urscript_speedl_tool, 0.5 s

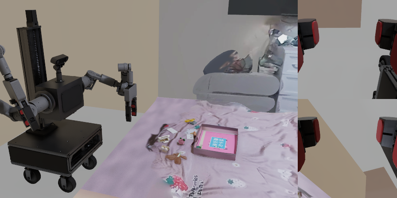R -672 717 1516, 29 96 -1, -61 19 77, 106. L -151 1021 2334, 1 100 -1, -36 -1 -93, 106. Base. Head 0 21. Camera 859, 0 34 94, 100 0 0

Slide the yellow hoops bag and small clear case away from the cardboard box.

speedl(in_tool([-0.026, -0.062, -0.050, -0.13, 0.21, 1.43]), a=5) # right
rq_move(0) # right
speedl(in_tool([0.000, 0.000, 0.000, 0.00, 0.00, 0.00]), a=5) # left
rq_move(0) # left
set_base([0.000, 0.000, 0.000])
set_head([0.00, 0.00])
